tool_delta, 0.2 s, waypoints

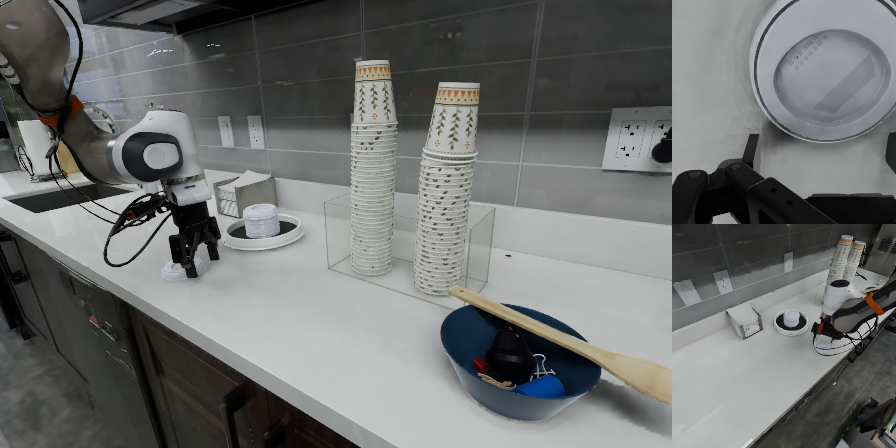R -322 350 715, 4 100 -4, 19 3 98, 88. Camera 358, -2 34 94, 100 5 0

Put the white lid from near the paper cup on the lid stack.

R512501511496501500500
